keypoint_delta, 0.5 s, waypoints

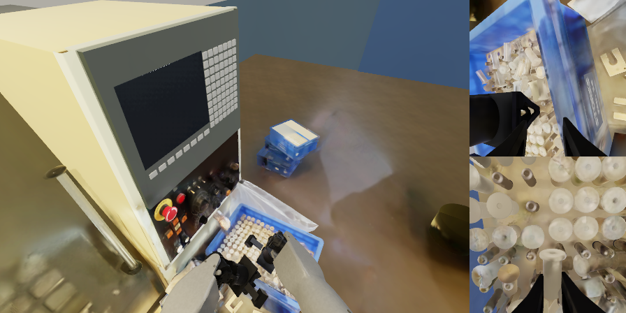R 90 921 423, -23 96 15, 57 1 82, 15. L 49 821 325, 55 81 18, -61 54 -58, 32. Base. Camera 1049, -2 65 76, 100 3 0

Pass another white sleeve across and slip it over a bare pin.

R527463502457481498442485494 L500500500497502498503497503 B500500500
